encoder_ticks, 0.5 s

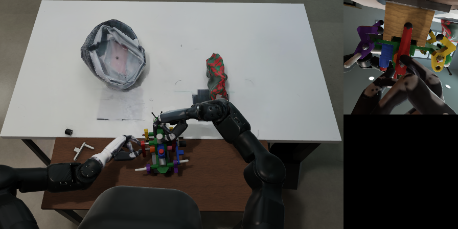R joints -72 -24 56 39 24 -15 54, 452 17 175, -79 57 -23, 57 82 3, 19, tips -74 91 151, -80 134 160, -83 101 130, -110 121 131, -96 103 84. L joints -62 51 -92 -17 -70 5 42, 444 80 109, 16 -98 7, 98 14 -17, 18, tips 65 100 154, 69 141 158, 74 111 130, 101 133 132, 88 112 84. Camera 28 -40 1102, 49 2 -87, 5 -100 1
1228,1770,2686,2496,2321,1882,2659,19,-74,91,151,-80,134,160,-83,101,130,-110,121,131,-96,103,84,1343,2625,1006,1857,1254,2108,2528,18,65,100,154,69,141,158,74,111,130,101,133,132,88,112,84

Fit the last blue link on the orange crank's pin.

1226,1772,2689,2500,2320,1885,2663,0,-74,90,151,-80,134,160,-83,101,130,-110,121,131,-96,103,84,1350,2607,1011,1851,1249,2103,2562,0,65,100,154,69,141,158,74,111,130,101,133,132,88,112,84
